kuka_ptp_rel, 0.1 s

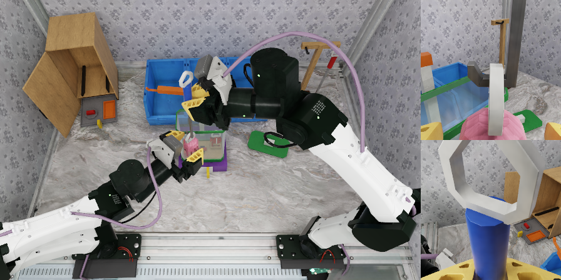R joints 49 80 102 -39 -26 -9, 203 39 471, 23 94 -25, 97 -23 2, 16. L joints -59 48 25 24 -14 0, 208 46 283, 72 -69 0, -69 -72 0, 64. Camera -153 -5 943, 49 0 -87, 0 -100 0

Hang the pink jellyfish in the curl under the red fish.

R: GRIP(0.0)
L: PTP_REL {A1 0.00, A2 -0.05, A3 -0.03, A4 -0.06, A5 0.00, A6 0.00}
L: GRIP(64.1)
